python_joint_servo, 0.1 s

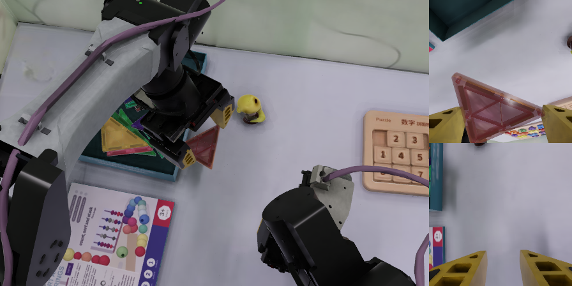R joints 42 60 40 -38 10 49, 215 -79 119, 51 21 -83, -10 -95 -30, 26. L joints -19 115 95 -73 24 -75, 329 44 105, -17 -36 -91, 84 -54 6, 61. Camera 56 -2 817, 35 4 -94, 11 -99 0
right.servo_j([0.727, 1.039, 0.691, -0.668, 0.183, 0.860])
right.gripper.move(0.026)
left.servo_j([-0.335, 2.011, 1.658, -1.268, 0.412, -1.310])
left.gripper.move(0.061)

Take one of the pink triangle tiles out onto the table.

right.servo_j([0.765, 0.960, 0.460, -0.105, 0.125, 1.162])
left.servo_j([-0.346, 1.954, 1.603, -1.209, 0.426, -1.473])
left.gripper.move(0.054)
